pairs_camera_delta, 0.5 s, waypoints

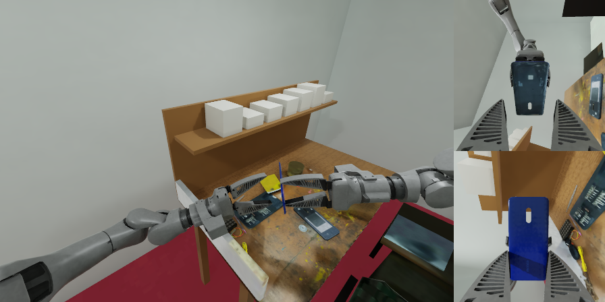R 178 123 543, -94 12 31, 26 86 44, 74. L 120 123 576, 94 -32 8, 25 87 43, 98. Base. Camera 618, 0 -87 -50

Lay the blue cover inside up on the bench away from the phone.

R: position x=+0 y=-1 z=+0 rotation rx=+0.1 ry=+0.1 rz=+0.1 grip=-40 | L: position x=+43 y=-13 z=+1 rotation rx=+0.1 ry=+0.2 rz=+0.1 grip=+1 | base forward=+0 left=+0 turn_left=+0.0
